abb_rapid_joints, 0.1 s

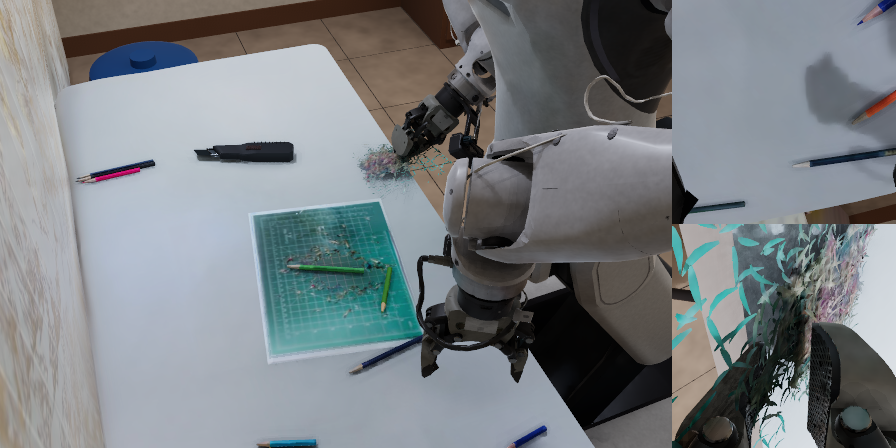R joints -114 -23 18 -120 -146 32 68, 71 -269 22, 70 -4 -71, 71 -4 70, 17. L joints -26 -25 52 -129 59 -44 -39, 249 271 135, 0 0 -100, -85 53 0, 90. Camera 585 687 814, -28 -69 -67, -93 37 0
T_ROB_R: MoveAbsJ [-114.3,-22.7,17.9,-120.3,-146.2,32.2,67.9], vmax, fine, tool0;
T_ROB_R: g_MoveTo 16.9;
T_ROB_L: MoveAbsJ [-26.2,-25.4,51.6,-129.1,58.7,-43.9,-39.2], vmax, fine, tool0;
T_ROB_L: g_MoveTo 89.6;

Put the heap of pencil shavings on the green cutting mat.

T_ROB_R: MoveAbsJ [-115.1,-19.2,17.9,-125.2,-147.2,31.3,69.8], vmax, fine, tool0;
T_ROB_R: g_MoveTo 0.0;
T_ROB_L: g_MoveTo 90.4;
